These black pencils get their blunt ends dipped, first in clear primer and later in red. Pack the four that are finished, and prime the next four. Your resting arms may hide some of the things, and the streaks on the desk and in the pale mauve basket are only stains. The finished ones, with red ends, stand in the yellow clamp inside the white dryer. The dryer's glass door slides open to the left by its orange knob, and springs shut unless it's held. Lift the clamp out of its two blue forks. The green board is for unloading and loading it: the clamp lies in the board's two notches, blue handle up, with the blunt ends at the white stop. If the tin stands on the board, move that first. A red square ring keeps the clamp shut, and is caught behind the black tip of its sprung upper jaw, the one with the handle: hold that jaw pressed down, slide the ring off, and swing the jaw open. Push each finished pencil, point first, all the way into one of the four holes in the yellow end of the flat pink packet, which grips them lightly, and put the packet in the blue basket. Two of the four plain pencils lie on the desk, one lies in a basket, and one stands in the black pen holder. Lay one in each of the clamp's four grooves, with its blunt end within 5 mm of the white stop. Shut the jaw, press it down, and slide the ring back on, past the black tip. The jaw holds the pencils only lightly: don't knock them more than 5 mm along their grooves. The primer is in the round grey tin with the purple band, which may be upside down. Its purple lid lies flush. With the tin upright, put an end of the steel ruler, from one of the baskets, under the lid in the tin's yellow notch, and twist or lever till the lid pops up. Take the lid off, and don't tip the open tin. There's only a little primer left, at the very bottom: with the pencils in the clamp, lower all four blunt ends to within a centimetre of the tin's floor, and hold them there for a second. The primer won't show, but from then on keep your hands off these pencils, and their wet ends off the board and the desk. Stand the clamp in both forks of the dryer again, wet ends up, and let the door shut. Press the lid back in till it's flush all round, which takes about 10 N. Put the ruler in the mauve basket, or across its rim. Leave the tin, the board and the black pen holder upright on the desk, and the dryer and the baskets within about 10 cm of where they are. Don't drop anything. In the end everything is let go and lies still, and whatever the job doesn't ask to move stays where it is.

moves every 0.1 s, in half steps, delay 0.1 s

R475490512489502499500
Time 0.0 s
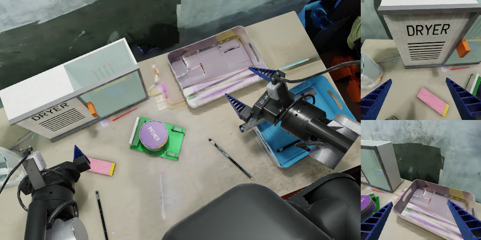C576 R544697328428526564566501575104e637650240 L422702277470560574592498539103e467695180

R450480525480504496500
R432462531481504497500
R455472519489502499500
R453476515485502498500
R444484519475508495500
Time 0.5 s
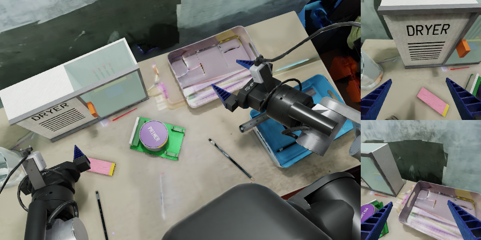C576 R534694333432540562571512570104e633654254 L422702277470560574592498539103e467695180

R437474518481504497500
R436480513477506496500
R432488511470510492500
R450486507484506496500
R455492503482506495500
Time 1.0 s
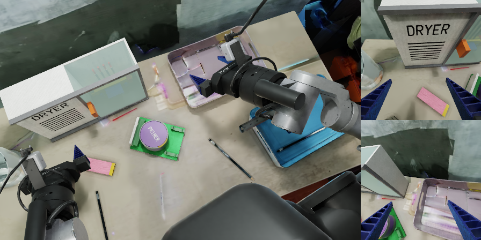C576 R520691336438555556576522561104e622658275 L422702277470560574592498539103e467695180

R447504496470512492500
R432494495470514492500
R435502489468516492500
R440508485469516490500
R442510481469518490500
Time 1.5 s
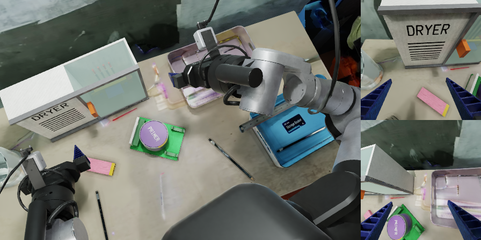C576 R507692334450573547585530544104e601659293 L422702277470560574592498539103e467695180

R445516476470518488500
R449520472470518488500
R454524468469520485500e414476528
R456528464471522486500e420468524
R460530460475522484500
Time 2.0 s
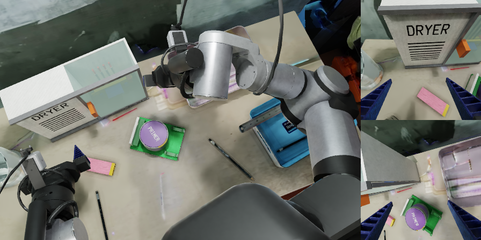C576 R494697327466589531594530518104e576658302 L422702277470560574592498539103e467695180

R464536453473522483500
R468540450475520484500
R473542449477522483500e443478500
R484530464483514489500e468468508
R491528467490510490500
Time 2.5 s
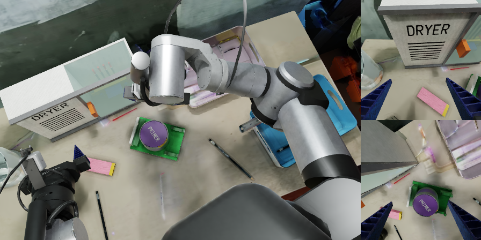C576 R486707314483597515598518495104e559655302 L422702277470560574592498539103e467695180

R495538456487516486500
R490542444484514487500
R495524472492508493500e486480504
R501520478494506494500e494474511
R502520483496508491500
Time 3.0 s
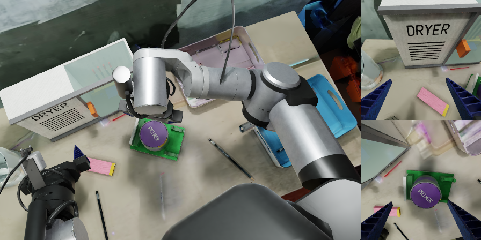C576 R484715304492600506598509483104e552653301 L422702277470560574592498539103e467695180

R499522472495508493500
R499518477496506495500
R501516482496504495500e494486503
R502514485496504495500e496480507
R500508496
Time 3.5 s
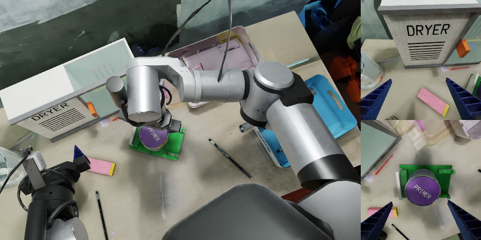C576 R484719298498600502597503477104e550652301 L422702277470560574592498539103e467695180

R501508494499502497500
R500508491496504498500
R500508488e495488504
R500508488496502498500e495484504
R501504498
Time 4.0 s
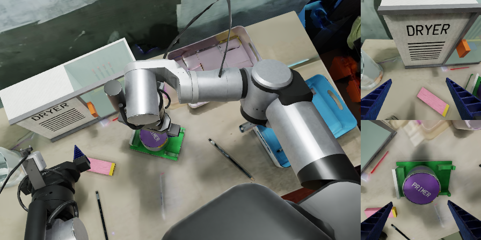C576 R484721296499600500597501475104e549650301 L422702277470560574592498539103e467695180

hold
hold
hold
R502522501
R504540502
R509540500
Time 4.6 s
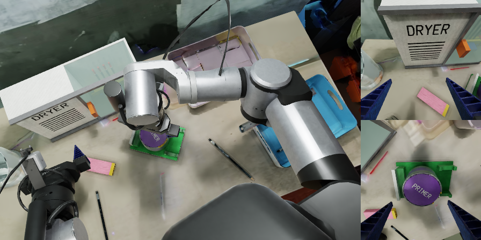C576 R484725296499600500597501475104e549650301 L422702277470560574592498539103e467695180

R505532498
R503530499
R503528499
R502518501
R502514501
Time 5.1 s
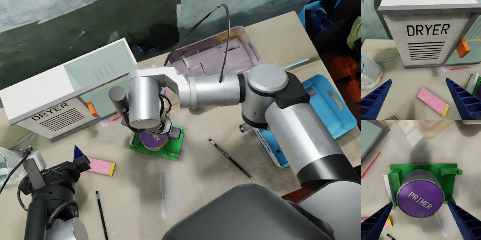C576 R484731296500600500597500475104e549653300 L422702277470560574592498539103e467695180

R502514501
R503516499
R503516499
R503516499
R502516501
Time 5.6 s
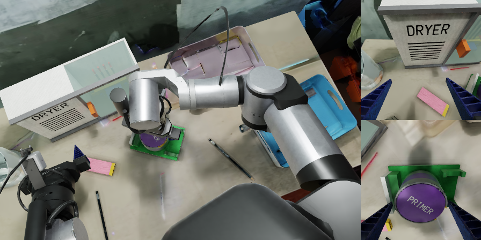C576 R484734296500600500597500475104e549654299 L422702277470560574592498539103e467695180

R502512501
R504506500501500498467
R503502499501500498467
R502502501500500500479
R500502500500500500480
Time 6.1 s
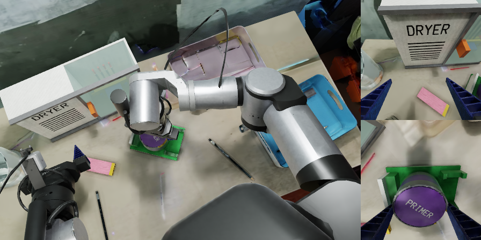C576 R484736296500600500597500475091e549655299 L422702277470560574592498539103e467695180

R500502500500500500480
R502502501500500500480
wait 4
R500474500
R501444498
R496430482502486501490
R496436466502474501490
R498462451499466502490
R499482452501464503490
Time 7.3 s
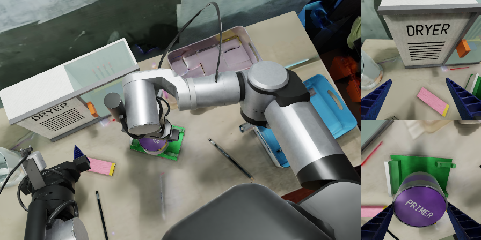C576 R485724291501600500599499486091e548651301 L422702277470560574592498539103e467695180

R502494446500462500490
R500496445500460500490e482484499
R500496447500462500490e480482498
R500496450502462501490
R500496445502462501490
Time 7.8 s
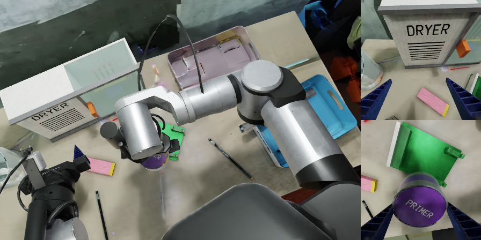C576 R485723277500600500598500520091e545649300 L422702277470560574592498539103e467695180

R500498445500462500490
R501504448500462500490
R501510448500464500490
R501526453502468501490e475498486
R501536462502472501490e478502486
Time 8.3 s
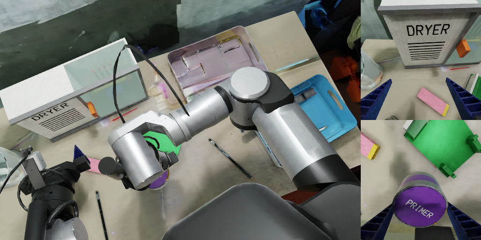C576 R485725263500600499586500550091e540650297 L422702277470560574592498539103e467695180

R504536472503478499490
R500520484500488500490
R500520491500492500490
R499522493
R501524489500494500490
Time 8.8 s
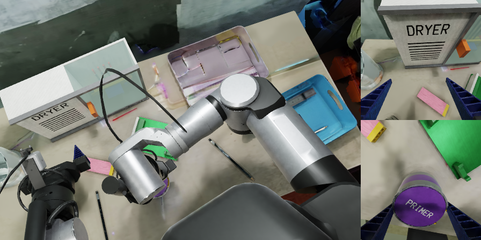C576 R485732258500600501578500562091e537651294 L422702277470560574592498539103e467695180

R499518493
R501514494500496500490
R500512496
R499512497
R498514499
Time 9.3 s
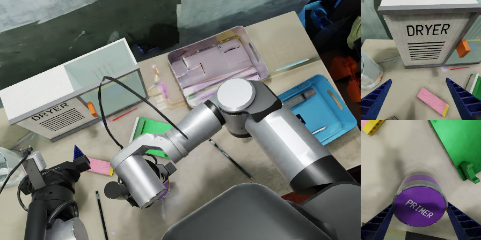C576 R486736257500600500576500564091e536653293 L422702277470560574592498539103e467695180

R499514497
R501508498
R500504500500498500514
R501504498498498499513
R501502498498500499511
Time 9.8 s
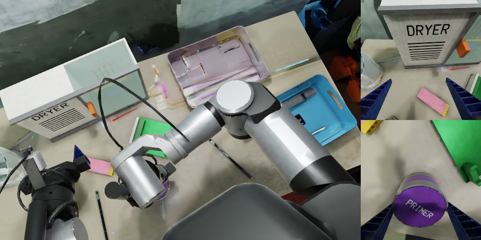C576 R485738257500600500576500565101e536654293 L422702277470560574592498539103e467695180

hold
hold
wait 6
R498470504504502502500
R499440506505504503500
R494428511504504505500 Le467492477
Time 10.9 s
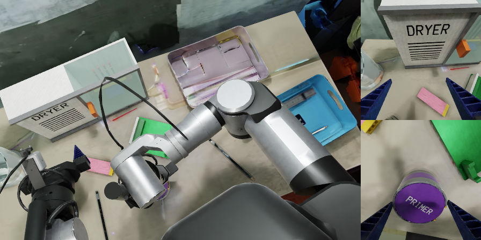C576 R486734256500600501577500564102e536653293 L422702277470560574592498539103e466695180

R487456523510514510460 Le456488471
R483480534518524517460
R486492538519526520460
R488494539518526521464 Le473490483
R489494537516528520476 Le468488480
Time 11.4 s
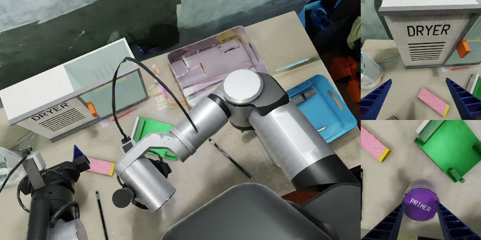C576 R482726263488598513588504548051e538649296 L422702277470560574592498539103e461694176

R489494533514528519490
R488494534515526522500
R489496537514526524500
R492498530512520520500 L514480517501502498460e475492516
R495498525509516516500 L526456532501502498460e463490541
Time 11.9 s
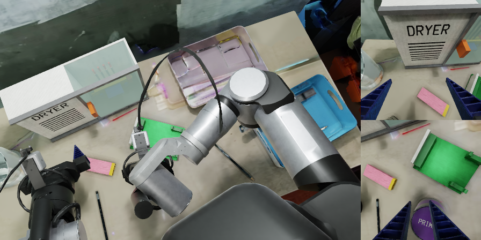C576 R477724272474592530595519526035e542650298 L422702277470561574592498539097e457692175

R495498522507516516500e506494506 L532438545504504502460
R498498517504510509500e502490505 L522456530504502502460
R495496518506508510500 L529472534503502499468
R491494525507514516500 L538478546502504501484e485490549
R495498525507516516500 L550474558502506501500e481486556
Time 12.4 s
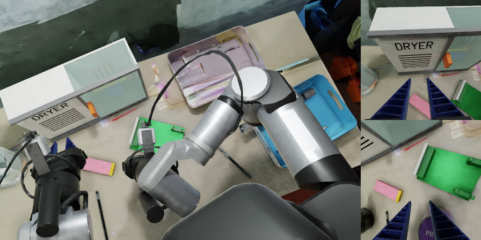C576 R475723277466586539594530515035e544651299 L429693286472560575593496538030e452691186

R498500517506510510500 L530484537
R498500515505510512500 L532506534501502503500
R493496521506514517500 L539530537501502503500
R495498525506514517500e506502501 L553538545501504503500e508502511
R498500515503508511500e501494503 L530526528e491494504
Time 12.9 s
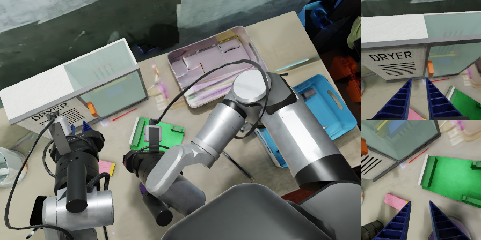C576 R473722283460578548590544504035e546654298 L440695298472558576593498536028e452690194

R494496519506510515500 L518536521500504504500
R487492527508516523500 L514552524
R496500520505512516500 L516556516
R495500522505512521500 L503540524
R489494533506518531500 L490532535e483490514
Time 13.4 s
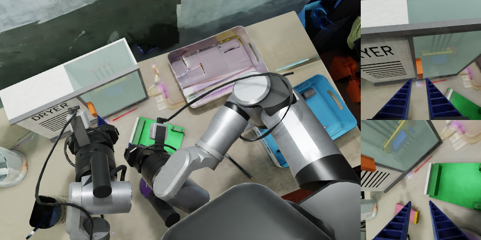C576 R470720288452568556580560497035e548656298 L444705303473558577594499534028e452690194

R491498536506520531500 L483530539e478486520
R490498538506518531500 L481530538
R490498535505516532500 L465518513
R491498534504516534500 L454506488
R492498535503514531500 L433498472
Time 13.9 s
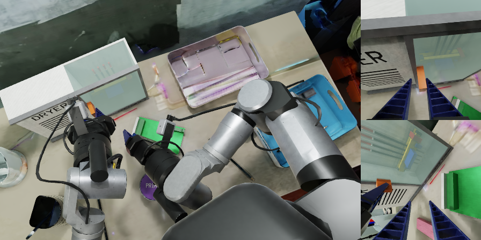C576 R466719296445551566559580488035e553662296 L439710309474558577594499533028e449688195

R492500530505512528500e526536482 L429498468
R495500522505508521500e520530484 L439498473
R493502521502508522500 L439498473
R487494527502508529500 L434498470
R493500521502506522500 L436498471
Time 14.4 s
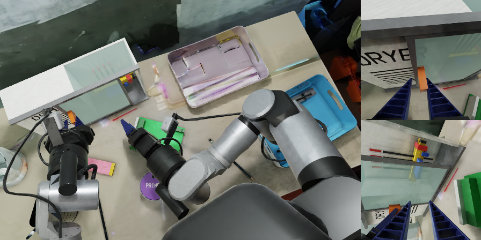C576 R464717304440534573536592486035e557669293 L425710302474558577594499533028e442685187

R495500522502506522500 L439498473
R490496522503506524500 L439498473
R493502521502506522500 L438498472
R496502511500502512500e509516489 L461498483
R495504513502500505500e509510491 L468498487
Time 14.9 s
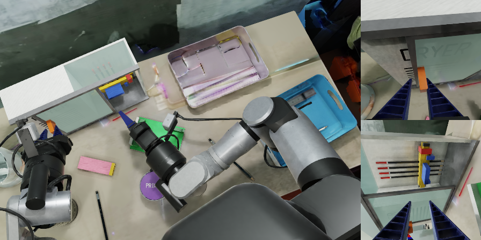C576 R461716309439521576516598485035e558673290 L412710296473558577594499533028e436681180

R494502519501502507500 L470498488
R494502519502502505500 L465498485
R492502514502500505500 L470498488
R493502512 L474498490
R495502509503502504500 L477498492
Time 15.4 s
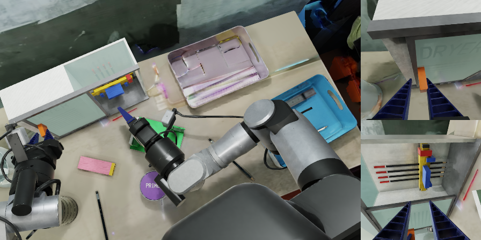C576 R460718313439518577511598486035e558674288 L406710293474558577594499533028e433679177

R496500507 L482498492
R496500507501500503500 L482498492
R495500509500500504500 L482498492
R497498510 L481498494
R497498505 L487498495
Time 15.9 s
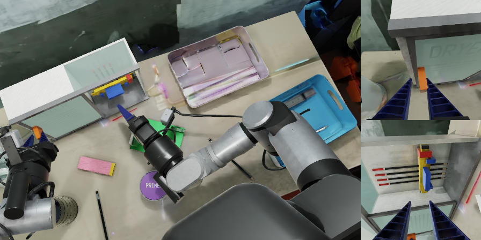C576 R459718315439516577508599486035e558675288 L403710292474558577594499533028e432678175

L490498497
L492498498
L494498499
L494498499
L494498499
L494498499
L494498499
L494498499
L496500500
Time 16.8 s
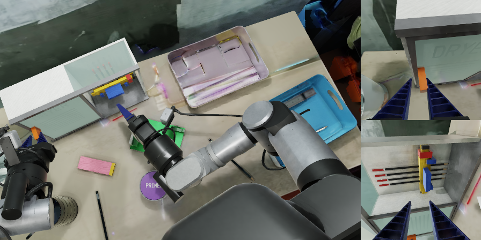C576 R459718315439516577507599486035e558675288 L402710292473558577594499534028e432678175

hold
hold
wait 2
R494512527
R486522550
R489522558503504499500
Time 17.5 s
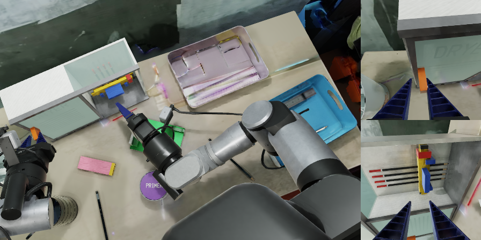C576 R458720318438516577507599486035e557675288 L402710292473558577594499534028e432678175

R494512531
R492508523
R487508527
R488506530
R493504521
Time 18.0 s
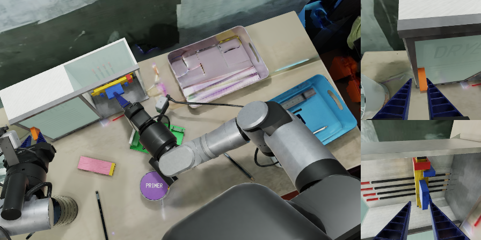C576 R455723327439515578507599486035e554674287 L402710292473558577594499534028e432678175

R492504514
R493504512e498506495
R493504512e498506495
R496506511
R496506511
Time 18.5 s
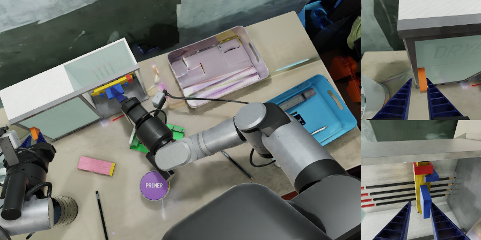C576 R452723330439515578507599487035e552674286 L402710292473558577594499534028e432678175

R494502511
R495502509
R497502505499500502465
R501502503500500500465
R502500501500500500479
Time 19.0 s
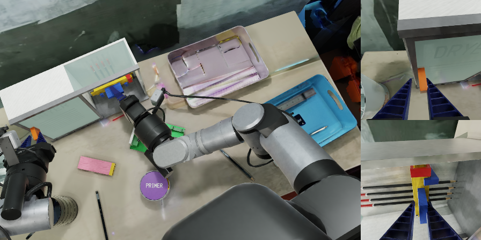C576 R451724332439515578507599486012e551674286 L402710292473558577594499534028e432678175

R502500501500500500489
R502500501500500500489
R502500501500500500489
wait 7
R500486500
R500472500
R510472478502502501490
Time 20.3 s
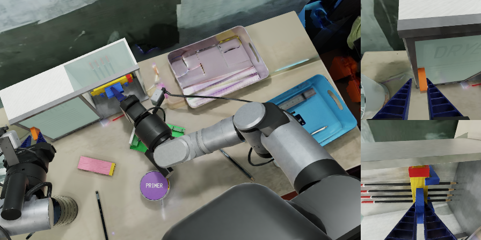C576 R451722332439515578507599486012e552674286 L402710292473558577594499534028e432678175

R521480454504500502490
R527498435504498502490
R532502433
R522504453502500501490
R522502453e520526477
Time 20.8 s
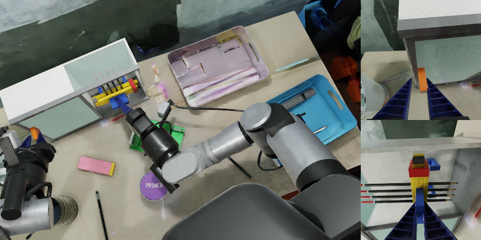C576 R457719320439512578505599489012e557676286 L402710292473558577594499534028e432678175

R527502442504500502490e524532470
R520506456
R516492463
R520476456496500498490
R526460457488498489490
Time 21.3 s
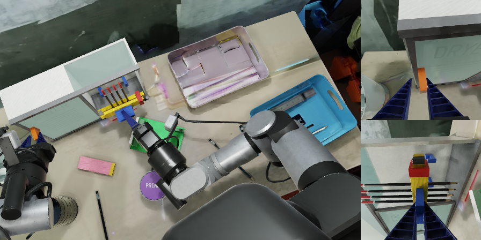C576 R462717310439510579505599491012e561680283 L402710292473558577594499534028e432678175

R529446473481498480490
R517448486487498491490
R510458490489496491490e523486517 L530492503
R522474494487494482490e525482521 L558486507
R524464497485496482490 L580484512
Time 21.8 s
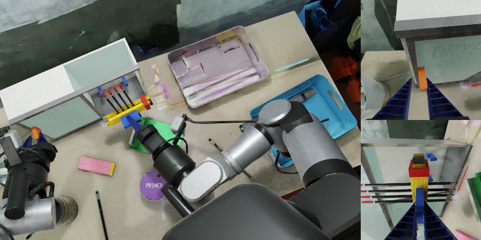C576 R469708304440528575520596480012e568676289 L404709292472558576594500535028e433679176

R514474496491496491490 L552490508
R509474496493496492490 L548480497
R519484495489494483490 L551468482499498497500
R520472497487494482490 L567460482501498494500
R523474495483492477490 L549458495496494482500
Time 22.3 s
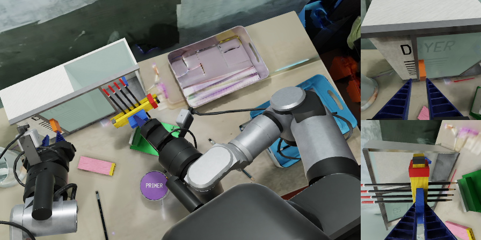C576 R474704303443545569535589470012e571669294 L418704290472559576593499536028e436681178

R527476492480488475490e512466525 L530458508493490471500
R528476495480488475490e514464524 L512446520495488468500
R528484495480488475490 L510454519493488467500
R526488494480488475490 L505456519493486467500
R525492496479488477490 L508456518492486466500
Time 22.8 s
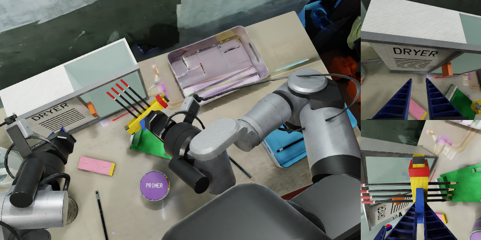C576 R483702300452571552559570460012e574660301 L424694292482570569586477546028e434678191

R523496495479486477490 L508456518492486466500
R523502496479486477490 L508456518493486467500
R523508495478484478490 L513464514493484467500e473454536
R523512495476484478490e508464514 L516470513492482468500e470452525
R523518495476486478490e503470511 L513474509490482472500
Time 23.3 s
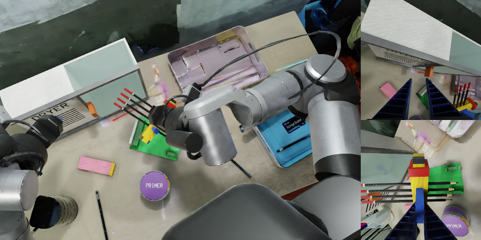C576 R491704297466591525581542458012e576651305 L427684296497579561566455561028e429669205

R521520495477486480490 L518474510491482470500
R523530492474484481490 L524482506494478469500e489474517
R520534493472484480490 L531492501493476471500e487480502
R519544490472484480490 L530500496490476476500
R517554486472484480490 L533498498491476475500
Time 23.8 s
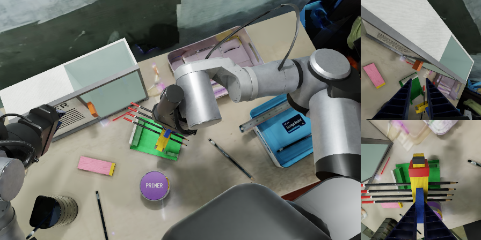C576 R497712295481598502591519464012e575648306 L432681296506583556541447574028e427664209

R518564485471484482490 L539504496493474476500
R518568485471484482490 L539510492494474478500e491496488
R512546491482492488490 L526508494495486488500e478486478
R506518494493500496490 L524514490494484490500
R500502496 L538516489494474483500
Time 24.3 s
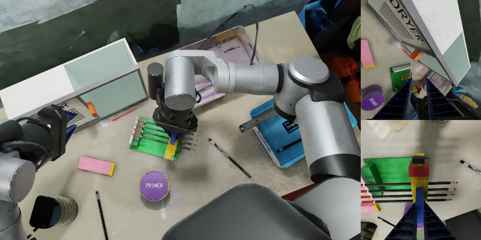C576 R500724292495598481597500474012e569653304 L440682295509584553514446583028e427663209

R500502496 L547524485492472482500e500508491
L547524485490472481500e493502487
L547530480491470484500
L552534481490470485500
L556538478490470485500e507512492
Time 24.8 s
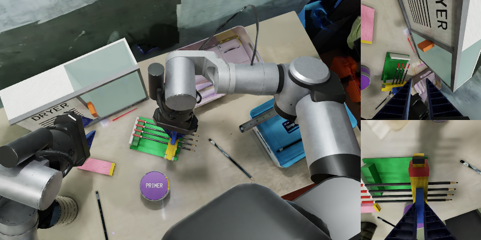C576 R501725292495598481596500474012e569653304 L452689291509587548477454586028e429667208

L555536480490470485500e500506491
L553540474489470487500
Re495490504 L556538476491470488500
Re495490504 L557540475492470486500e512514500
L557542475490470485500e505506498
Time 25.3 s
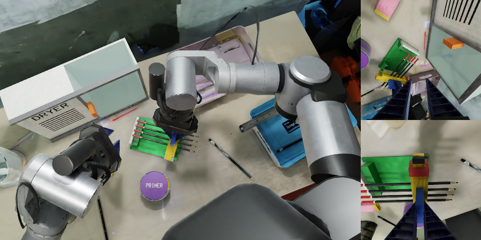C576 R500725291494598480596500474012e569653304 L463697287506590544449465579028e432671208

L553544474488470489500
L557542475488470489500
L560542474489468487500
L557544475489468487500e513510505
L558544473489470487500e506502506
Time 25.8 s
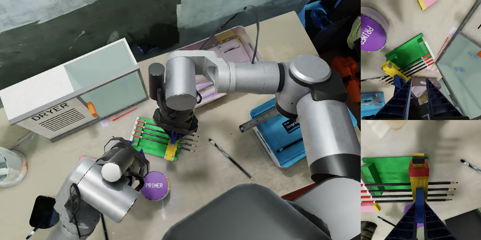C576 R500725291494598480596500474012e569652305 L478709280505593536421482558028e439677209

L553540474491470488500
L536524484495484493500
L532524483492486493500
L533524486493480492500e500494509
L537528482493482492500e492490510
